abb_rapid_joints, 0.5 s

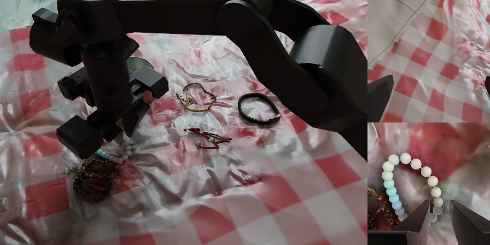R joints 23 145 129 -74 0 12, 446 -119 18, -1 1 -100, 19 -98 -1, 19. L joints -1 70 75 -44 -1 -1, 353 309 293, 78 1 -63, 1 -100 0, 86. Camera 125 16 465, 48 -41 -78, -64 -76 0
T_ROB_R: MoveAbsJ [23.0,144.6,128.9,-74.4,-0.4,12.2], vmax, fine, tool0;
T_ROB_R: g_MoveTo 18.9;
T_ROB_L: MoveAbsJ [-0.8,69.6,74.8,-44.2,-1.1,-0.6], vmax, fine, tool0;
T_ROB_L: g_MoveTo 86.0;

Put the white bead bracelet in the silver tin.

T_ROB_R: MoveAbsJ [23.0,144.4,127.4,-72.9,-0.5,12.2], vmax, fine, tool0;
T_ROB_R: g_MoveTo 0.0;
